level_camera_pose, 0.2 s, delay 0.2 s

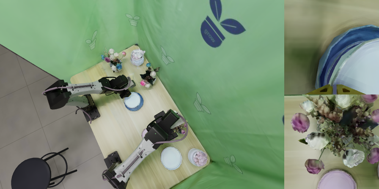R 143 806 29, 38 91 16, 48 -5 -88, 93. L -91 984 256, 53 85 -1, 50 -32 -81, 2. Camera 1035, 0 97 24, 100 0 0
R536701257538591516548495412093 L477746314553585499550468419002

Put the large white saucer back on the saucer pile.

R539701258536592516543499410094 L478749314552585499551467420000
